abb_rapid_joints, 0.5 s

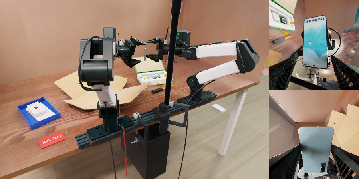R joints 21 35 19 17 -33 90, 222 -67 270, 59 81 0, 0 0 -100, 71. L joints -29 56 39 -8 59 -61, 172 -3 273, 1 -98 -20, -13 -20 97, 88. Camera -592 453 565, 76 -42 -49, -48 -88 0
T_ROB_R: MoveAbsJ [21.3,35.5,18.7,16.9,-33.3,89.6], vmax, fine, tool0;
T_ROB_R: g_MoveTo 70.8;
T_ROB_L: MoveAbsJ [-29.2,56.4,39.2,-7.6,58.9,-60.5], vmax, fine, tool0;
T_ROB_L: g_MoveTo 87.8;

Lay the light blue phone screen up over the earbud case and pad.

T_ROB_R: MoveAbsJ [21.2,35.5,19.0,17.0,-33.5,89.6], vmax, fine, tool0;
T_ROB_R: g_MoveTo 30.3;
T_ROB_L: MoveAbsJ [-30.1,56.9,36.9,-5.4,58.2,-61.2], vmax, fine, tool0;
T_ROB_L: g_MoveTo 87.9;
